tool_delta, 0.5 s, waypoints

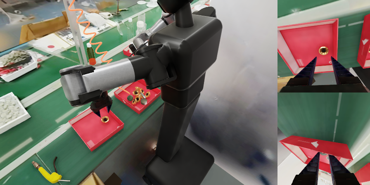R 152 909 1067, 44 90 2, -67 32 68, 30. L -190 866 631, 0 100 0, 79 0 61, 52. Camera 942, 1 73 68, 100 -2 0

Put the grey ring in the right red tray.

R501502507500499501515 L500500500500500500501
